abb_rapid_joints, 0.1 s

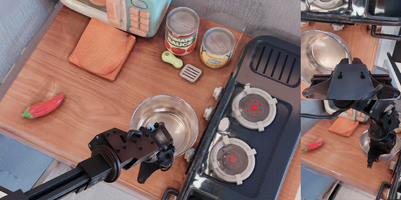R joints -24 -7 41 8 45 54, 239 -87 98, 20 2 -98, -97 -9 -20, 8. Camera 38 -182 854, 35 18 -92, 45 -89 0
MoveAbsJ [-24.2,-6.7,41.0,8.0,45.5,54.5], vmax, fine, tool0;
g_MoveTo 7.6;

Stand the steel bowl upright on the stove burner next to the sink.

MoveAbsJ [-30.3,-3.4,35.2,6.7,47.6,59.9], vmax, fine, tool0;
g_MoveTo 0.0;
